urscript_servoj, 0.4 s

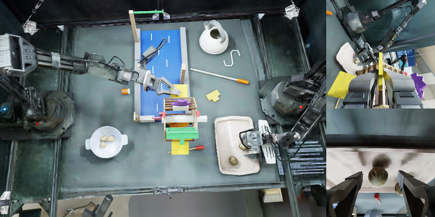R joints 65 -8 63 -58 35 114, -175 -281 25, 0 53 -85, -100 0 0, 53. L joints 12 4 38 42 -47 -103, -17 -30 220, -31 -95 -8, -28 1 96, 6. Camera -316 27 970, 32 -1 -95, -6 -100 -1
servoj([1.1315, -0.1446, 1.0954, -1.0116, 0.6132, 1.9925]) # right
rq_move(43) # right
servoj([0.2063, 0.0763, 0.6663, 0.7392, -0.8242, -1.8043]) # left
rq_move(231) # left

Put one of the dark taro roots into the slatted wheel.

servoj([1.1182, -0.1409, 1.1018, -1.0319, 0.5994, 2.0066]) # right
rq_move(172) # right
rq_move(255) # left
